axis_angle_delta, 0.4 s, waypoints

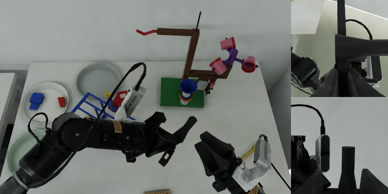R 185 -125 361, 64 65 40, 74 -41 -53, 35. L 188 -51 364, 8 -85 -51, 34 -46 82, 9. Camera -12 5 912, 50 0 -87, 0 -100 0

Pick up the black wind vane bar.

right position: 0.1 -0.2 0.0; rotation: 0.53 0.28 -0.80 0.6; gripper: 3.4
left position: 0.0 0.0 0.0; gripper: 0.0
